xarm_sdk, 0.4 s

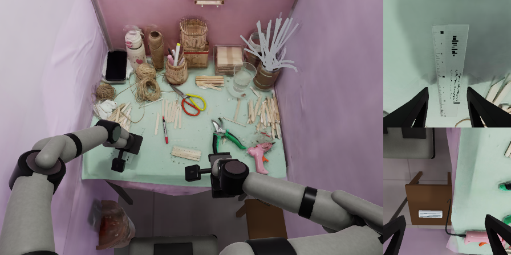R 296 -178 149, -2 1 -100, 100 2 -2, 89. L 481 125 22, 23 -8 -97, 32 95 -1, 42. Camera 68 -62 994, 45 -4 -89, -4 -100 2
right.set_servo_cartesian([295.7, -178.2, 148.6, -179.1, -0.5, 91.0])
right.set_gripper_position(844)
left.set_servo_cartesian([480.7, 125.3, 22.3, -179.6, 14.1, 161.4])
left.set_gripper_position(401)

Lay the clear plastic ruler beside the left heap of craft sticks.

left.set_servo_cartesian([481.2, 126.1, 14.1, -179.1, 14.5, 161.1])
left.set_gripper_position(419)
